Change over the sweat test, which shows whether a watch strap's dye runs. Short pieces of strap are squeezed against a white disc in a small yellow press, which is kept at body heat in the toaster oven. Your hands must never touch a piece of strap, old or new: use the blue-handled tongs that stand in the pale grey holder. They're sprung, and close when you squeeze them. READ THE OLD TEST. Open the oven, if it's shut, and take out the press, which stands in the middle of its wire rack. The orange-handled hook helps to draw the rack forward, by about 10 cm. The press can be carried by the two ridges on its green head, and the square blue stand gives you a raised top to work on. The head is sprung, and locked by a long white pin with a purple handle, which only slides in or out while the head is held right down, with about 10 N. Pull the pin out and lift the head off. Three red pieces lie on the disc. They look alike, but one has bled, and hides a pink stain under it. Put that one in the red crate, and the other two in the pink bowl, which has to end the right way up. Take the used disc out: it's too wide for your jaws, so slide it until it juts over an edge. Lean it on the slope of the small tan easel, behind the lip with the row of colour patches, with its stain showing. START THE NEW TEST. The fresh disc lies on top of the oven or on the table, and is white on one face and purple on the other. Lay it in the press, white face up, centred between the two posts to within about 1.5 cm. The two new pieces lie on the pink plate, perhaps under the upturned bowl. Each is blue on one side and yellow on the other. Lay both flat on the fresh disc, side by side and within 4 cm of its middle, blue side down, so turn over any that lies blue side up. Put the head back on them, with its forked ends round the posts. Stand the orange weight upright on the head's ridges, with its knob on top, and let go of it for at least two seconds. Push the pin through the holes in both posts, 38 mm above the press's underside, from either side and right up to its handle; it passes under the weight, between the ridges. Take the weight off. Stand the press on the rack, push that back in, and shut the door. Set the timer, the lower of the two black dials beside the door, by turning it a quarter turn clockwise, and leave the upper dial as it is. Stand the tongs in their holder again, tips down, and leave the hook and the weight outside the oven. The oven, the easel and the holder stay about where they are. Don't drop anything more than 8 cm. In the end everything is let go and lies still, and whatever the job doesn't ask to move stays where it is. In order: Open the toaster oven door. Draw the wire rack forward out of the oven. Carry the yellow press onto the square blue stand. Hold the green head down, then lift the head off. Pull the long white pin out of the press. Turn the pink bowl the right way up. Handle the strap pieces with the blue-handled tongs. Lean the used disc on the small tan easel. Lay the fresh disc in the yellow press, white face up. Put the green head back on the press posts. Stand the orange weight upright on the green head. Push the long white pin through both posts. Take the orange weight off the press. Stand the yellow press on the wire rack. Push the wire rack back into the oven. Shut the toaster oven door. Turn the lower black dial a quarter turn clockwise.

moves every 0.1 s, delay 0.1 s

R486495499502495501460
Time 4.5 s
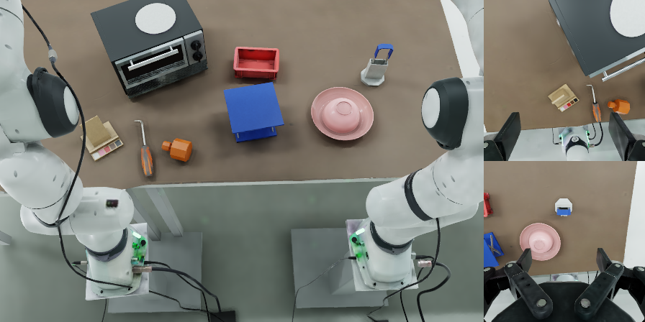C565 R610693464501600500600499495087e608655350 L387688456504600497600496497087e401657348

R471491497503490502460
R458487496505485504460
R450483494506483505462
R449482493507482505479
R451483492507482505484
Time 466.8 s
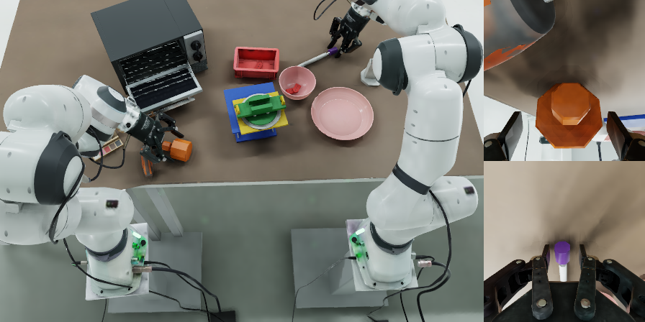C565 R579793493463591480546499411042e600683397 L454787394568571482526499597084e409655322

L507507502
L505505503
L504502504
L502499504
L501498503
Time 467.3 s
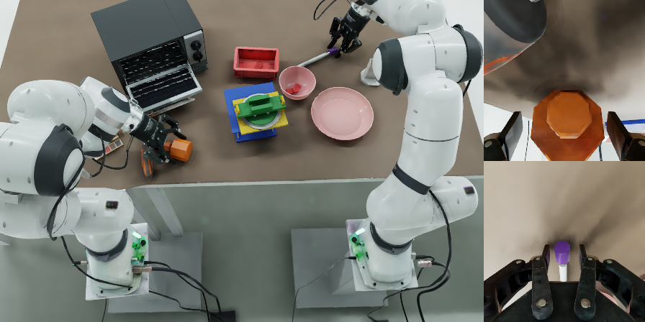C565 R579793493463591480546499411042e600683397 L455789394568571481527500596084e408655325

L500497501
L499498500
L499498499
L499498499
L499498499
L499498499
L499498499
L499498499
L499498499
L499498499
L499498499500501500460
L499498499500501500460
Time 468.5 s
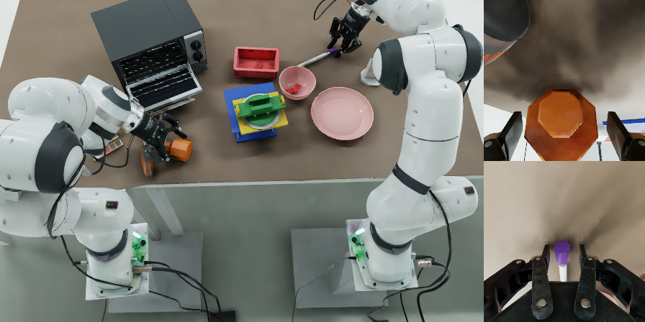C565 R579793493463591480546499411042e600683397 L455789395568570481527500596082e408655326

L499499499500501500460
L499499498500501500460
L498499499500500501460
L498499499500500501460
L498499499500500501460
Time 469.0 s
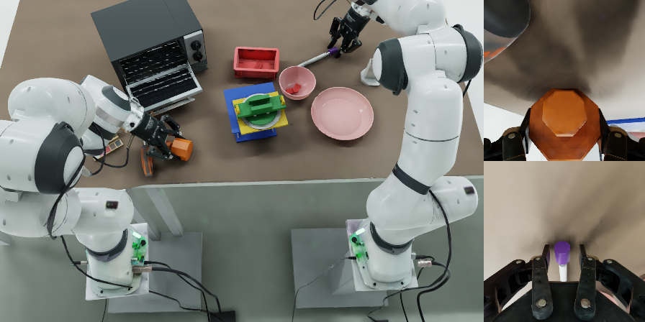C565 R579793493463591480546499411042e600683397 L456789395569570481527500596060e408655326

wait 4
L500490499
L502480500
L504471501
L508462503
L511455503500499497490
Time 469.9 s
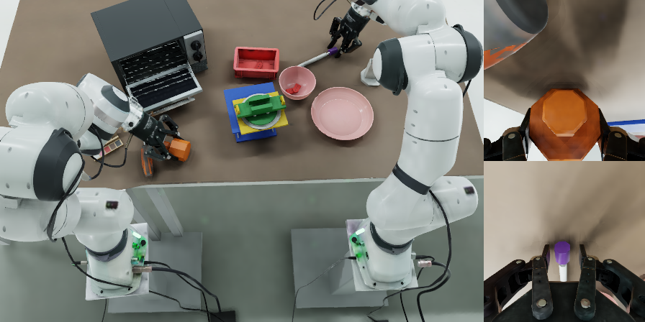C565 R579793493463591480546499411042e600683397 L454786394566573480528501596060e408655321

L512453503500499496490
L512452504500499496490
L511452505500499496490
L509461506500499497490
L508470507500499496490
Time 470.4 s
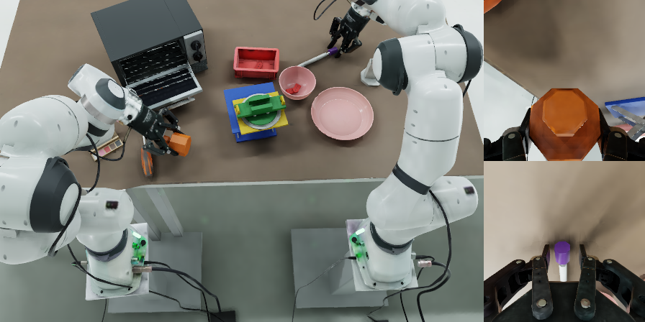C565 R579793493463591480546499411042e600683397 L456777393566573480528501596060e408657310

L507477508500499496490
L507482508499499496490
L507484508499499496490
L507484508499499496490
L507484508499499496490
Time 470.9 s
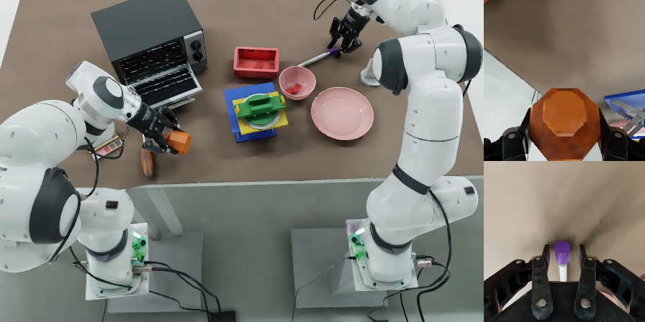C565 R579793493463591480546499411042e600683397 L456773392566573480528501596060e408658306

L506486508500499497490
L505491506
L503496503
L502499501
L502501499
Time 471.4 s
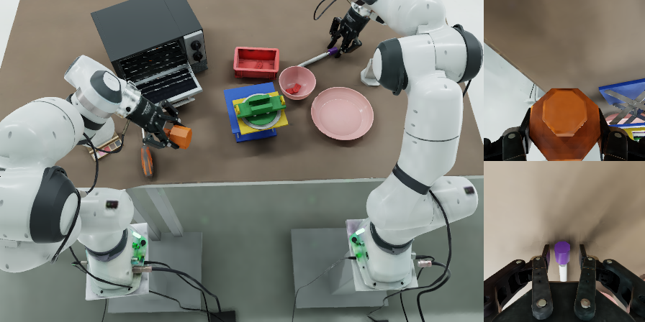C565 R579793493463591480546499411042e600683397 L457770395567571481527500596060e408658306

hold
hold
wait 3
L501502499
L500502499
hold
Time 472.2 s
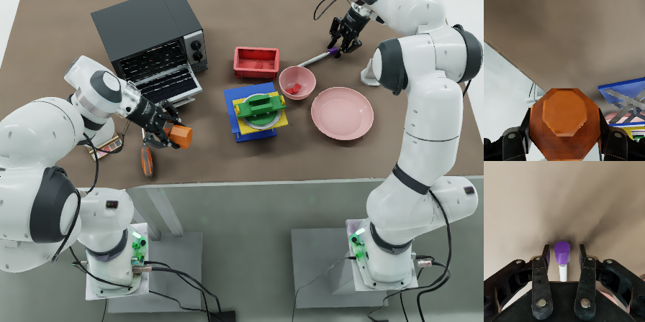C565 R579793493463591480546499411042e600683397 L458770394568571481527500596060e408658306

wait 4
L500491508507505499490
L500482514514509498490
L500473521520513497490
L500466525523514497490
L500463527524515497490
L499463526524515498490
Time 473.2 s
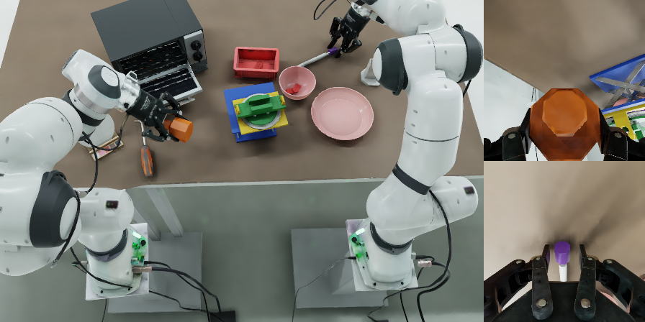C565 R579793493463591480546499411042e600683397 L458763401569571487538480590060e408658304

L500464525524516499490
L501466524524517500490
L502467525524517501490
L503468527525517502490
L505469529525516503490
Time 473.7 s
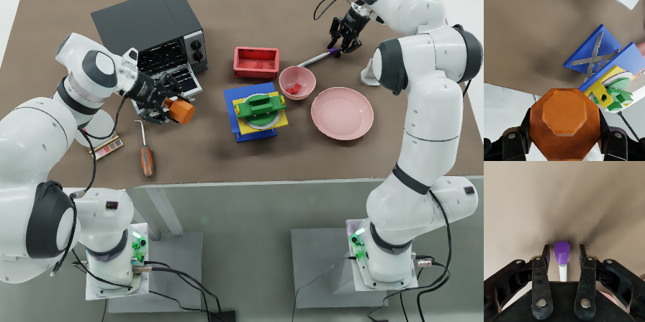C565 R579793493463591480546499411042e600683397 L460751408570572494551456574060e407660301

L506469529525516503490
L509470529525516504490
L511471530525516504490
L513472530525516505490
L515474530525516505490
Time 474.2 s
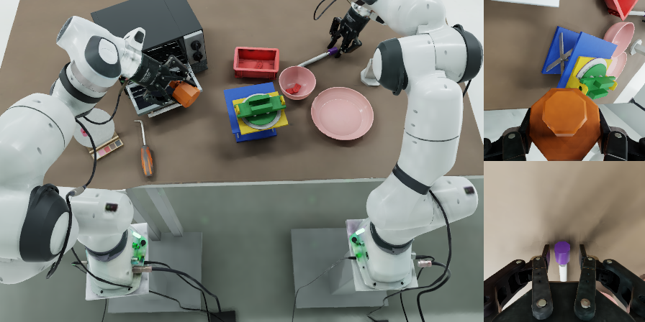C565 R579793493463591480546499411042e600683397 L465740417569573503564438544060e406660300

L518477530525516506490
L521479531525516506490
L525482531525516507490
L527484531525516507490
L531486531525516507490
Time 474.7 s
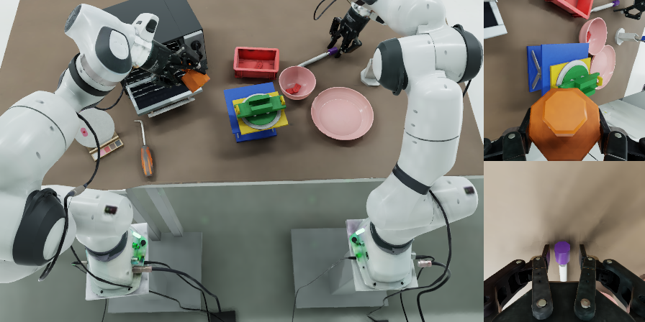C565 R579793493463591480546499411042e600683397 L473732423567574512573432512060e405659301

L533488530525516507490
L536490528525516508490
L538491527525516508490
L540493523525516508490
L541494521525517508490
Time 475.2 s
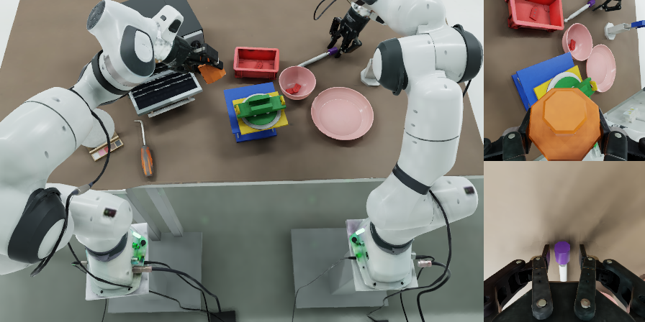C565 R579793493463591480546499411042e600683397 L485729427563575519577440480060e405658304

L541496517525517508490
L541497515526516508490
L540500511526516509490
L540501508526516509490
L538502504526516510490
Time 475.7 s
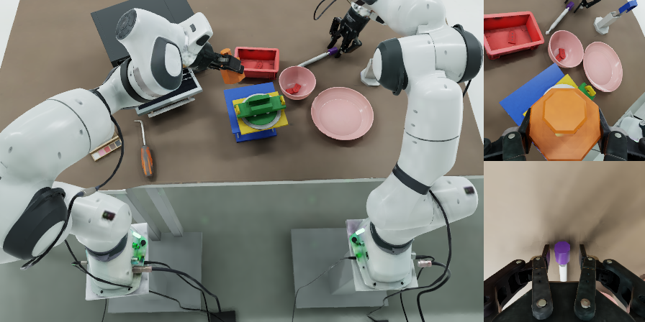C565 R579793493463591480546499411042e600683397 L497731427561575526576455453060e406657307

L536504501526516510490
L533505498527517511490
L530507495527517511490
L528510492527517512490
L526511491527516512490
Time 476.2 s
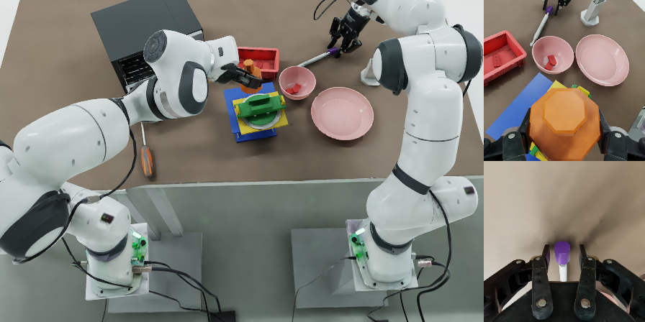C565 R579793493463591480546499411042e600683397 L510735421558574533567480428060e408657310

L519506497522512509490
L514508502517509506490
L509508508513506504490
L507509511512505503490
L507504512510504502490
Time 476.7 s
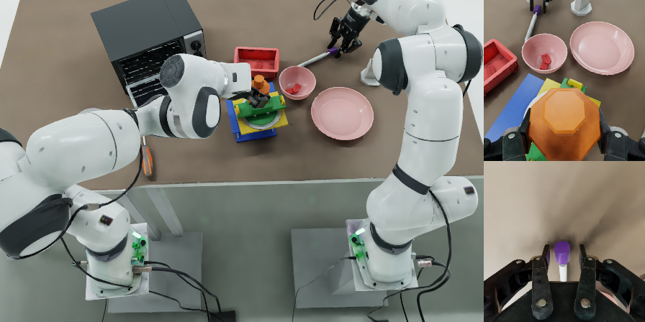C565 R579793493463591480546499411042e600683397 L514742417555575537561494421060e409656312

L508503511509503501490
L508500511509503500490
L508499511509502500490
L507499510508502499490
L507499510508502499490
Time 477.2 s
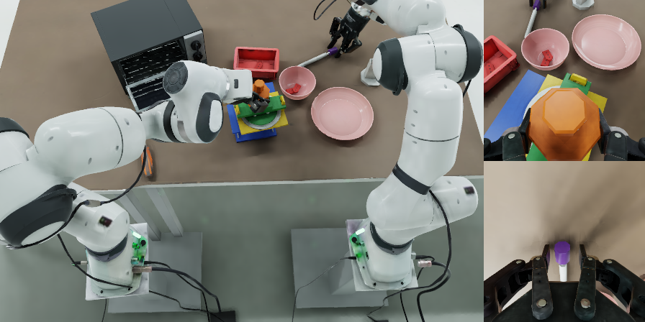C565 R579793493463591480546499411042e600683397 L514747417554575538561496420060e411656316

L507499510508502500490
L507498510508502500490
L507495510508502500490
L507492510508502500490
L507490510508503500490
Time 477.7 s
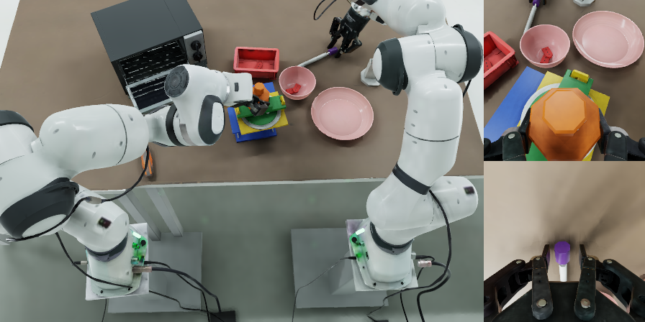C565 R579793493463591480546499411042e600683397 L514750417554575538561496421060e411655319

L507489509508503500490
L507489509508503500490
L507490509507502499490
L506493507504501499490
L505495505
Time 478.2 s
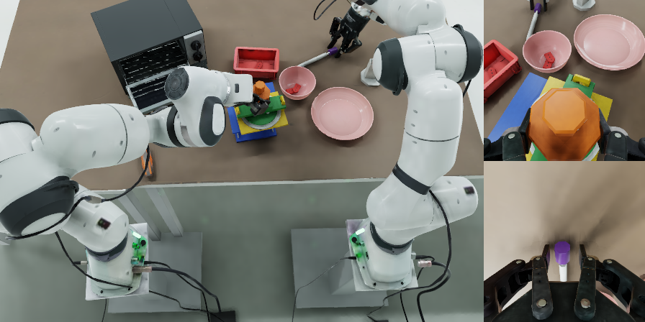C565 R579793493463591480546499411042e600683397 L515748419555573541559501419060e411655319

L504497504
L502498502
hold
hold
hold
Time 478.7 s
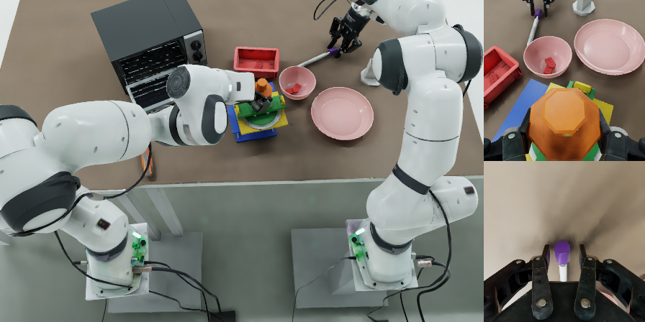C565 R579793493463591480546499411042e600683397 L516747420556572541559501419060e412655321

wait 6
L498503498
L498507497
L498507497
L499509497
L499511497
L499512498
